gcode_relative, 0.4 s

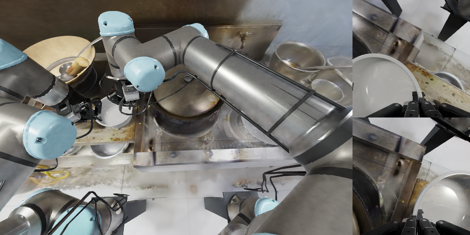R 403 174 271, -6 16 -98, -33 93 17, 3. L 347 292 275, 9 -15 -98, -49 86 -17, 4. Camera 80 4 753, 48 -3 -88, -4 -100 1

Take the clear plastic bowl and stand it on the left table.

T1 G91 G1 X2.9 Y-13.6 Z56.2 A-0.1 B0.1 C0.0 S45.5
T2 G91 G1 X-0.8 Y3.1 Z-0.3 A0.0 B0.0 C0.2 S0.0
